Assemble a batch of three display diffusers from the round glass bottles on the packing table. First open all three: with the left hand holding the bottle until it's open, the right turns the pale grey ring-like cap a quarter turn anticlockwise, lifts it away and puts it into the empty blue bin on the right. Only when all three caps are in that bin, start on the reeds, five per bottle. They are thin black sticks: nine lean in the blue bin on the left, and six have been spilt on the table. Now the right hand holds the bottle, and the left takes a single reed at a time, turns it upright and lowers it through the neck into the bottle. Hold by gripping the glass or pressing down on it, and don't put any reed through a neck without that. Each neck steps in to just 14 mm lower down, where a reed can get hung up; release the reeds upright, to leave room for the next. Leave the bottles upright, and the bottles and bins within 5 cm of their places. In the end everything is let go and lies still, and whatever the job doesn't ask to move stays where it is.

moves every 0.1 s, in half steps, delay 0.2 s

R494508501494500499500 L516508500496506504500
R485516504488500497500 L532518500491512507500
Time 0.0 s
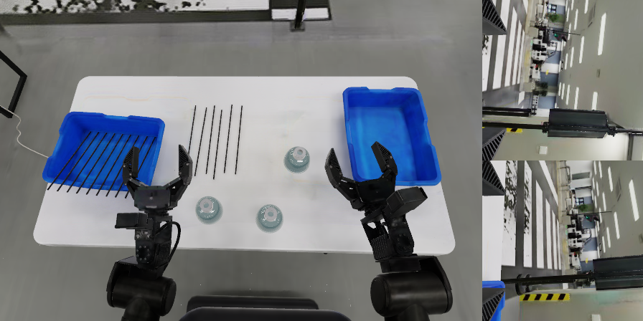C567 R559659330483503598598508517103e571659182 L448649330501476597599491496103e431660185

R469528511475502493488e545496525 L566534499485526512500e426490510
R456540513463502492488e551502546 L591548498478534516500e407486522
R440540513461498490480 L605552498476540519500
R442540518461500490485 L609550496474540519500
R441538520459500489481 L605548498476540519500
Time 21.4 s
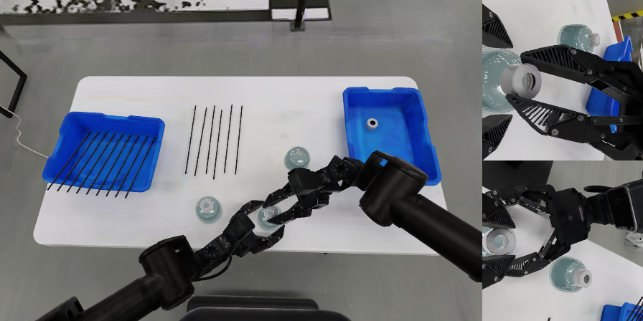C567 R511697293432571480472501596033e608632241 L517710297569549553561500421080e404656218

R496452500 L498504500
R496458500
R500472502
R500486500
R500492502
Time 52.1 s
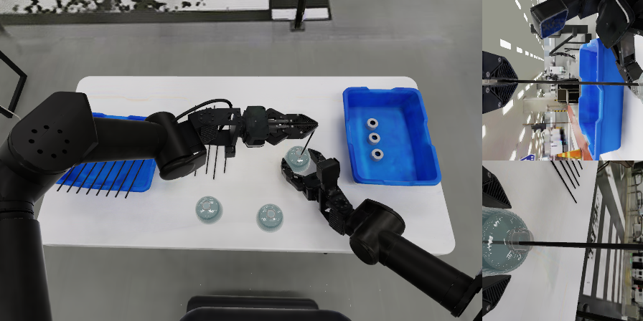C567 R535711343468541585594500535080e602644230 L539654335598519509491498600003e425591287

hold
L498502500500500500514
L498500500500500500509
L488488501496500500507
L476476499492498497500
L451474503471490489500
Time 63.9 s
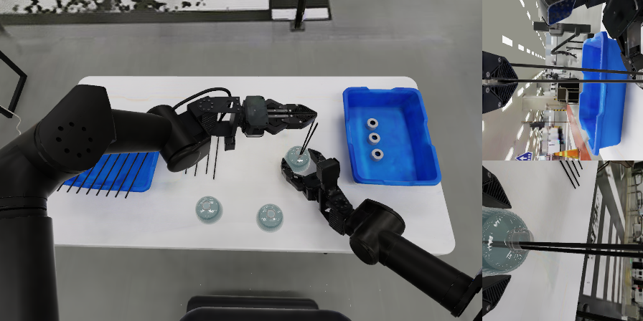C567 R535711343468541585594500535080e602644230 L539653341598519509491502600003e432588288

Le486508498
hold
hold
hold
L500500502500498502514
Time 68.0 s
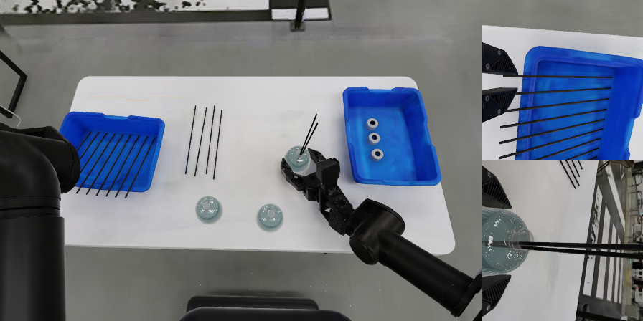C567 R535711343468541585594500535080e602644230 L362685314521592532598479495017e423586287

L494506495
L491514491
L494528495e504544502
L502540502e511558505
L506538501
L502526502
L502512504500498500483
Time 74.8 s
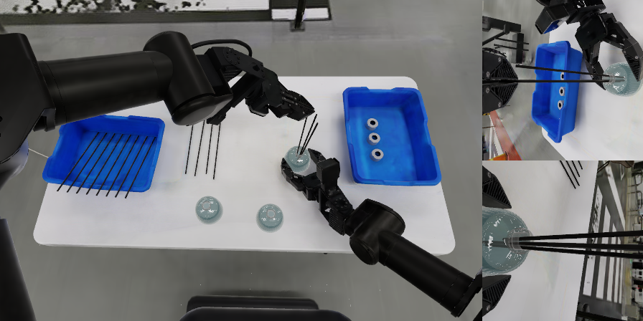C567 R535711343468541585594500535080e602644230 L535649341577564505491502600003e429570285

L496526502
L496518502e494520503
L496510502e492514503
L496504504
L498500504
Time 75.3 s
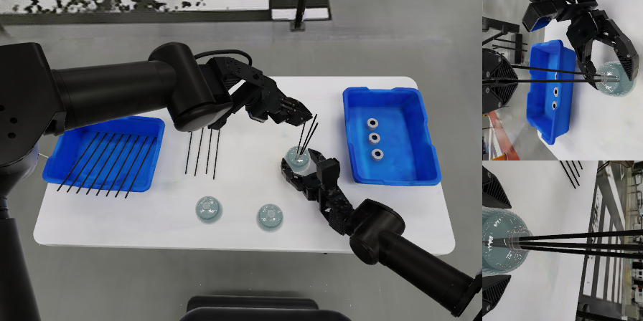C567 R535711343468541585594500535080e602644230 L535654340577564505492502600003e429573286

L498500504
L498502504
L496502504
L496502502
L498500502
L498500504
L498502502
L496502502
L496500502
L498500504
L498500504500500500514
L498500502500500500509
L486488500502498502507
L474476499504498504500
L434478497516498520500
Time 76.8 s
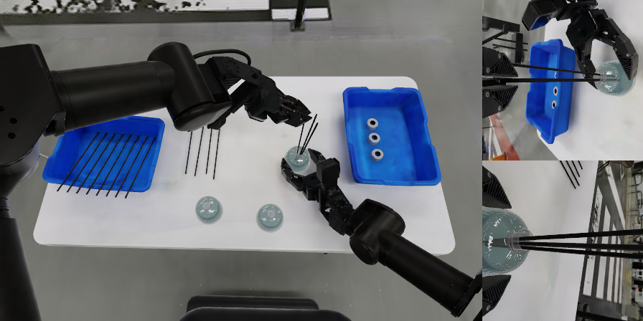C567 R535711343468541585594500535080e602644230 L534653341576564505491502600011e427571285

L400490491526496535500
L381510485533498544500
L375532480537502546500
L366550473537508548500
L362554471537510548500
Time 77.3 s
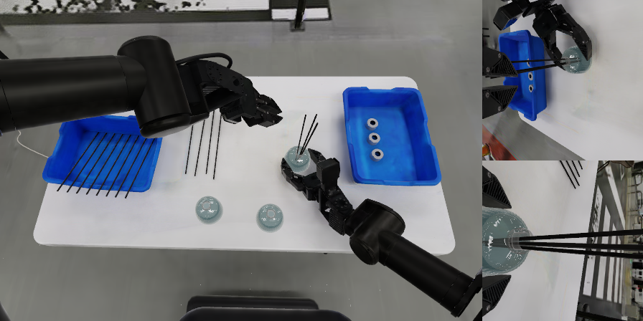C567 R535711343468541585594500535080e602644230 L510653340555580525493475596011e419559278

L358554470535514546500
L357552466531518544500
L353550466528520539505
L353548464524522537505
L349544463520524536505
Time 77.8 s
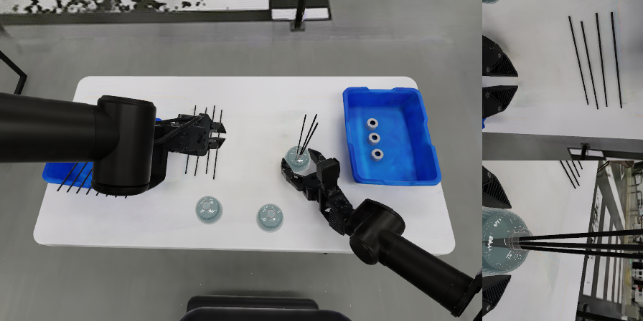C567 R535711343468541585594500535080e602644230 L476665334528584547523447582012e412550269

L347540461518526534500
L345534463515528530500
L344532458511530529500
L341524460507530527500
L341522460505532527500
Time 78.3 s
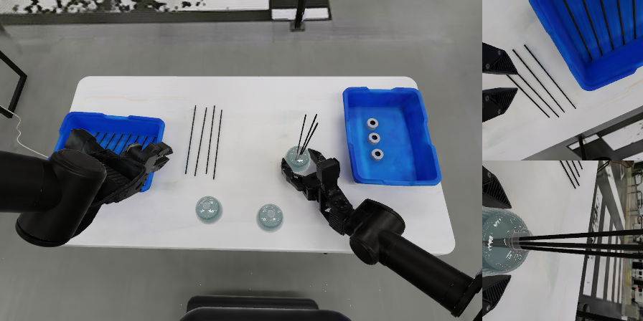C567 R535711343468541585594500535080e602644230 L439674327518581556559445559017e406546263

L337516466503534527500
L337514464501536526500e551498534
L341508468499536524500e602524582
L349512465493536525500
L347516463489542527500
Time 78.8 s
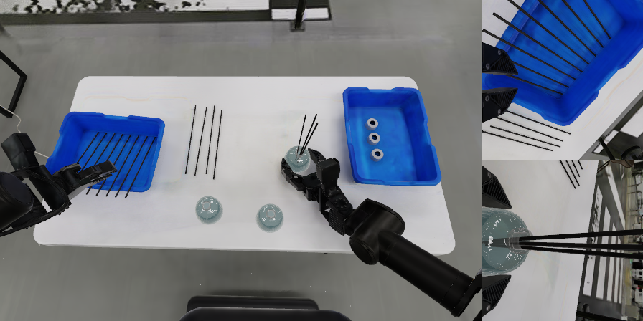C567 R535711343468541585594500535080e602644230 L403676319522582553585457532017e412548266

L341514462487546527500e554642593
L360528472485542527500e517644566
L383540481485538523500
L436534495491524511500
L472526501495508506500e503560512
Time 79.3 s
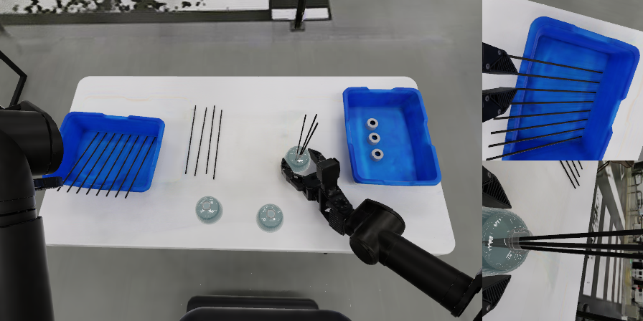C567 R535711343468541585594500535080e602644230 L371682313522591536597477500017e427571285

L496512504e515538510
L498508496
L496498498
hold
hold
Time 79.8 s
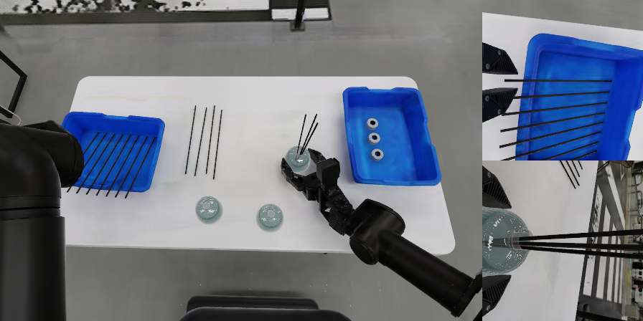C567 R535711343468541585594500535080e602644230 L367685313521592534598479497017e426582287

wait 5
L500508500
L502514502
L506530503e513542508
L509540505e515554508
L510538497
L506526501
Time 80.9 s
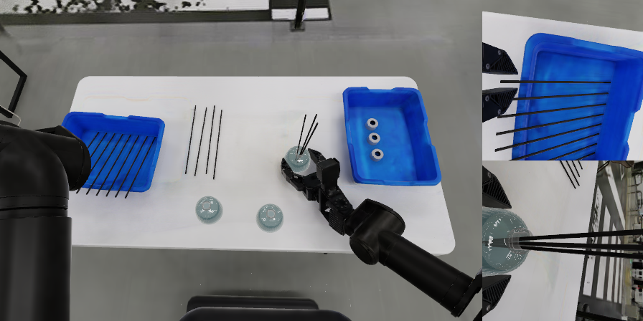C567 R535711343468541585594500535080e602644230 L368690314521592534598479497017e427585287

L502514504500500500483
L502506502500500500483e508518501
L500502500500500500490e508518501
hold
L502484498500498500500
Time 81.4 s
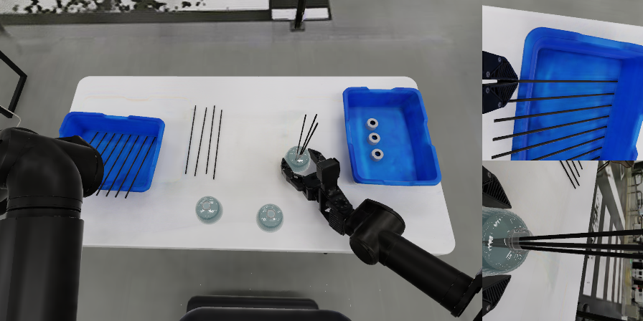C567 R535711343468541585594500535080e602644230 L369693314521592534598479497003e429589288

L506468497
L535436496506488499498
L561416495510478497498
L598422505513466495498
L629430520517458492498
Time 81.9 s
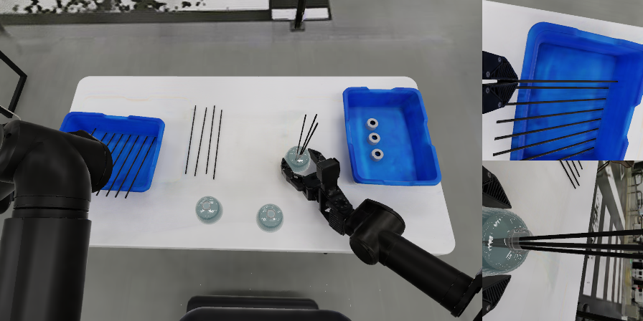C567 R535711343468541585594500535080e602644230 L375683312518591537598479504003e434578285

L658444528518460486498
L660452530514460485498
L659460532510462485498
L661460536508466485498e501422422
L659462536506468485498e493442433
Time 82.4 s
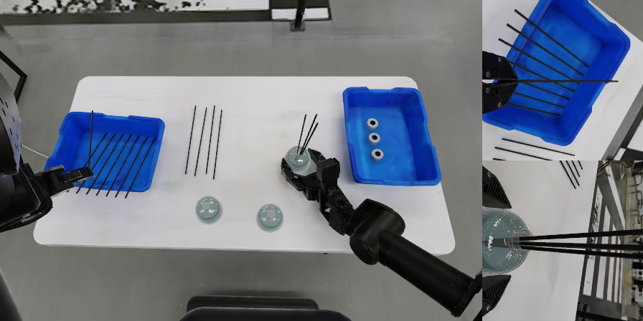C567 R535711343468541585594500535080e602644230 L407669318504585553588471539003e438540269

L661458540506468483498
L661456540502468482498
L658456542500470482498e486488480
L656448548498474480498e470498495
L656446544497472475498
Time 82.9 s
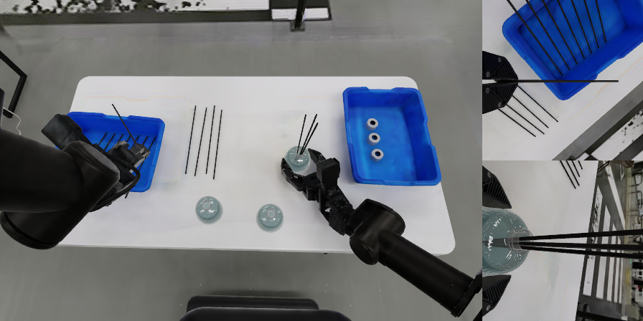C567 R535711343468541585594500535080e602644230 L442660327496584554566462565003e440530258

L652440543495472473498
L651440539491474473498e504516523
L647432536487474468498e485522530
L650432529484474462498
L642428524481476456498
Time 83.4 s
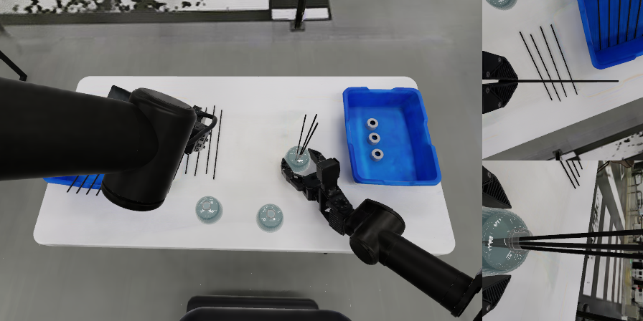C567 R535711343468541585594500535080e602644230 L477647335501589545535457583003e438532260

L635426517477478453498e484530532
L619434511474484449498e463538540
L610446502470488444498
L589464498470490444498
L579474495472492445498
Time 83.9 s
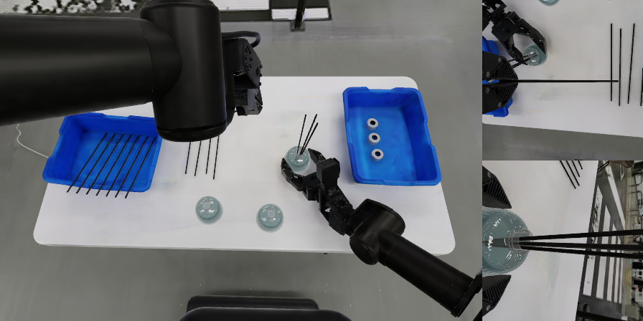C567 R535711343468541585594500535080e602644230 L509632337533591527503471596003e434540268

L571498494470496446498
L571512496470500446498
L566526503478500459498e483580546
L563528511487500472498
L549514510494502485498
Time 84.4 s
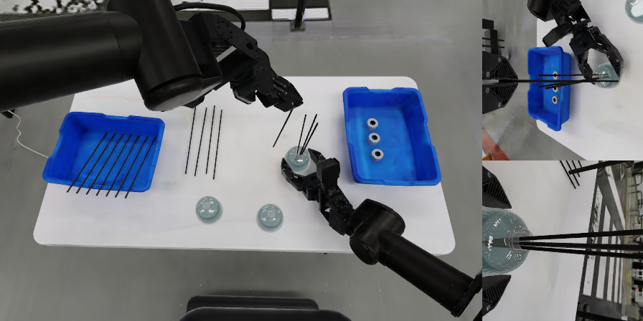C567 R535711343468541585594500535080e602644230 L527632336569572508492496600003e426553277

L529508509497502494498
L515498508
L508498505
L504494502
L502494500
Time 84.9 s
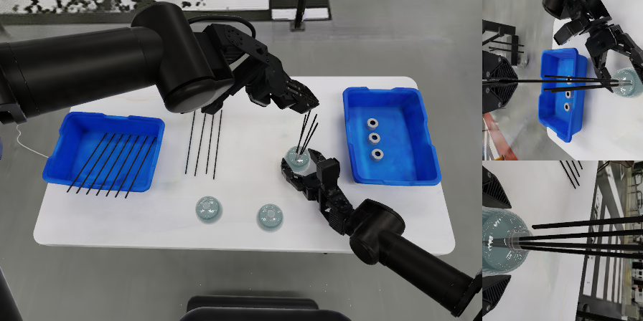C567 R535711343468541585594500535080e602644230 L534635337574567505493500600003e428560281

L502494500
L502494500
L502494500
L502494500
L502494500
L502496502
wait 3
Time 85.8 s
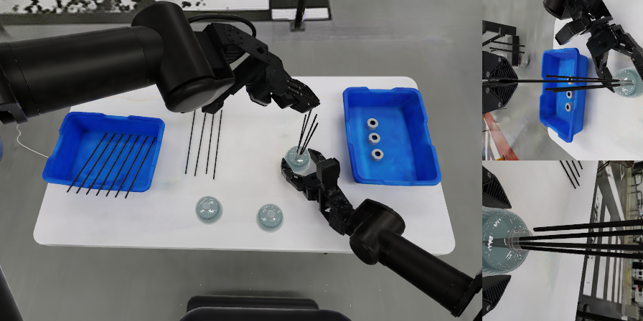C567 R535711343468541585594500535080e602644230 L535634337574567505493500600003e428561282

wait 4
L502504500
L504508500
L508520501
L508528503
L504532502
L500532504
L498532502
L496530500
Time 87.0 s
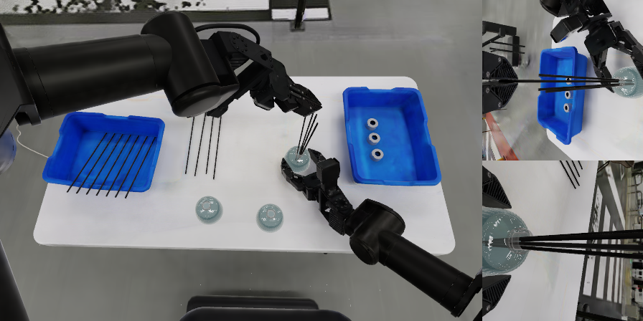C567 R535711343468541585594500535080e602644230 L537640338575566505494500600003e429564283

L489530493500500498498e479524504
L483530486502500496498e468524502
L485532486
L493532487
L494534495
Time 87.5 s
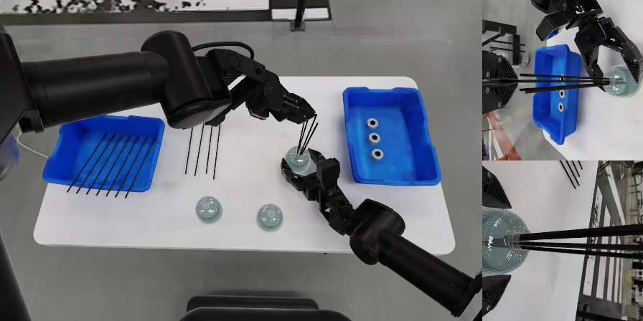C567 R535711343468541585594500535080e602644230 L535646336576565506494498600003e426569284

L496536498
L496530498
L496522498
L496512498
L498508498
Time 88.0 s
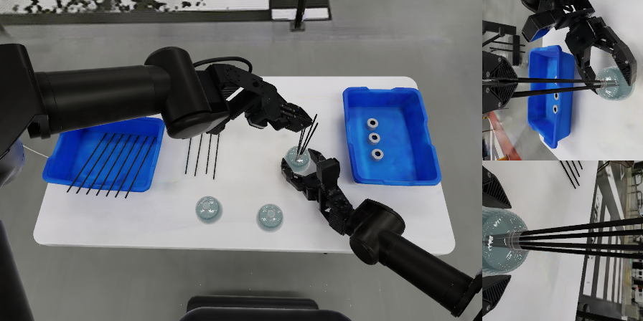C567 R535711343468541585594500535080e602644230 L534653336576565506494498600003e426572285

L498506498
L498506498
L496506498
L496506498
L498506500
L498506500
L498504498
L496502498
L496502498
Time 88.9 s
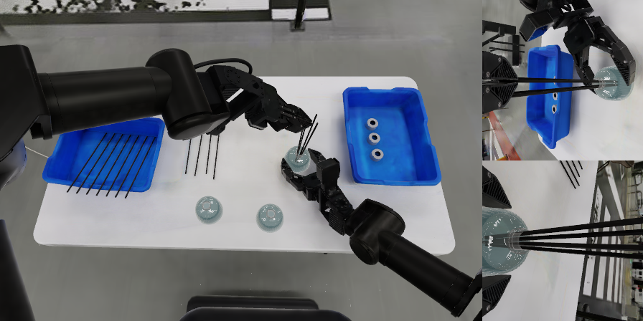C567 R535711343468541585594500535080e602644230 L534653336576565506493498600003e425572285

L498504498
L498504498
L498502498
L498502498
L498502498
L496502498500500500514
L496502498500500500509
L486488498502500502507
L478476500504498504500
L440476499514498520500
L408484496525500533500
L390502494532504540500
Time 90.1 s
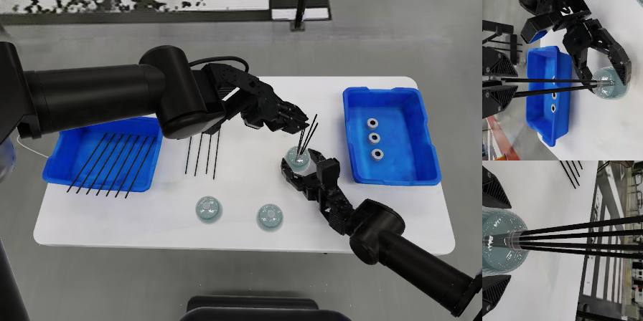C567 R535711343468541585594500535080e602644230 L528651335571569509493494600011e423567282

L386524489535508544500
L379540483535510548500
L379542481533514548500
L372546478533518546500
L366548477531520546500
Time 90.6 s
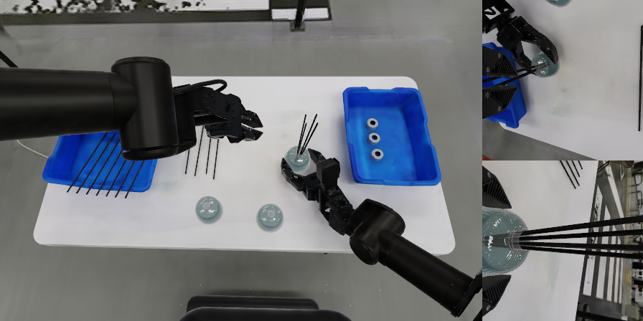C567 R535711343468541585594500535080e602644230 L499657333541586530509464593011e417553274

L360548470527524543505
L360546470526526541505
L357544468522528539505
L359540466520530536500
L353534466516530534500
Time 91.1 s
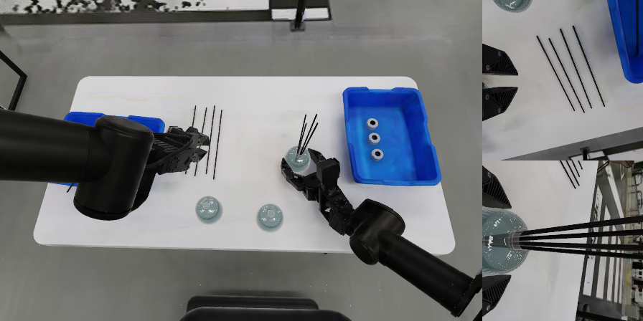C567 R535711343468541585594500535080e602644230 L465668328518587547547451573016e414546267

L353532464512532534500
L351526463509534531500
L349524461505534529500
L345518463503534528500
L345516465501536528500e555500528
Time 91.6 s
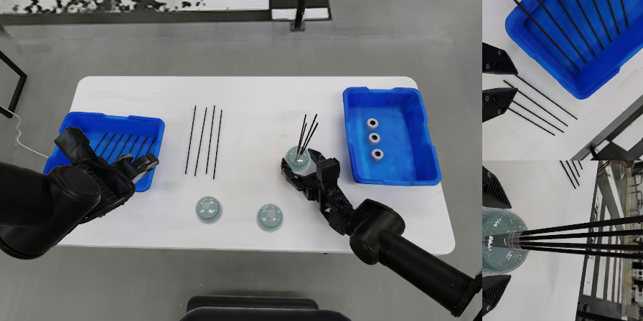C567 R535711343468541585594500535080e602644230 L430675321511584554579460546017e415542264

L347512467499536528500e590522560
L351512465495538528500
L351512467491542527500
L345516469489544529500e561634589
L369530479487538527500e523632569
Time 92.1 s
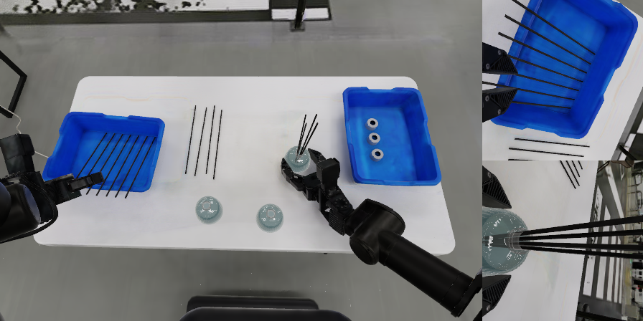C567 R535711343468541585594500535080e602644230 L396677313513586549597479513017e428550274

L397542487486532521500
L446534500493520511500
L473524505497508506500e506556515
L495512506e515536510
L500508498
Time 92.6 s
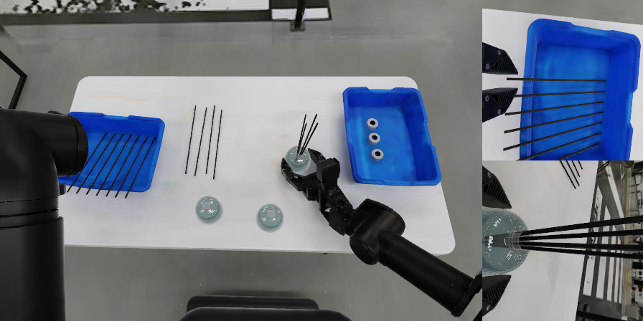C567 R535711343468541585594500535080e602644230 L375684312510591541599493491017e433572286

hold
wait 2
L500508500
L502516502
L504530504e509538507
L505538509e509546509
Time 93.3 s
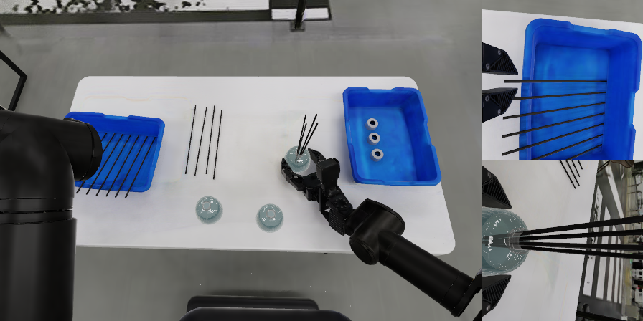C567 R535711343468541585594500535080e602644230 L375686312510591540599493491017e434577287

L506538501
L504526502
L502514502500500500483
L502506502500500500483
L500502502500498500490
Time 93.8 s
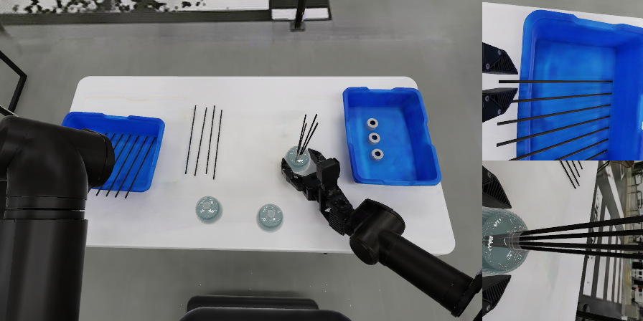C567 R535711343468541585594500535080e602644230 L375693313510591540599493490011e435583288

hold
hold
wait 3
L504484498
L506468497502498498498e508476497
L528434499510490497498
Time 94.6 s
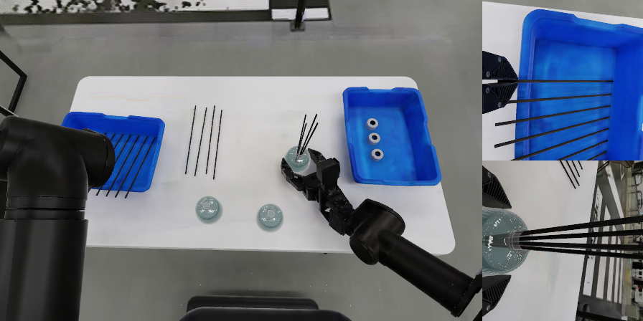C567 R535711343468541585594500535080e602644230 L376692313510591540599493491003e435579287

L552412500517482496498
L597418515523472491498
L628438524526464485498
L652456529522464480498
L653464531518466482498
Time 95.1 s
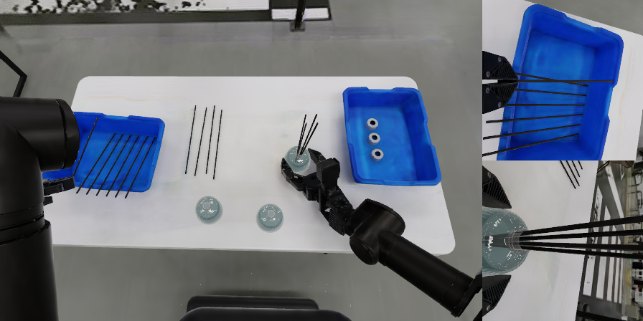C567 R535711343468541585594500535080e602644230 L391676315504584554599488510003e436556280

L655466533512468481498
L657466534508470479498e470440444
L655462533507472477498e447452448
L655456535505472474498
L655452533501474476498
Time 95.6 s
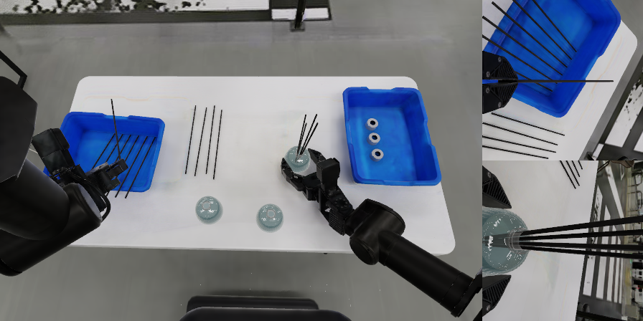C567 R535711343468541585594500535080e602644230 L426668322496578562587472540003e435538267

L653446537499476476498e463498488
L649438535495476471498e456504495
L645436532491474469498
L643430532487476468498
L640426530486476466498e497508510
